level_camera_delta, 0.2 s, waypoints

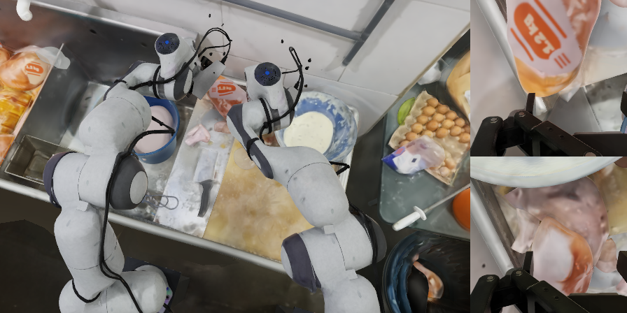R 72 1115 523, -2 98 18, -53 14 -83, 86. L -119 1133 632, 19 96 19, -61 27 -74, 88. Camera 1518, 0 95 30, 100 0 0

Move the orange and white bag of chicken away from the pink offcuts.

R501502508499497499501 L525491514503501502501
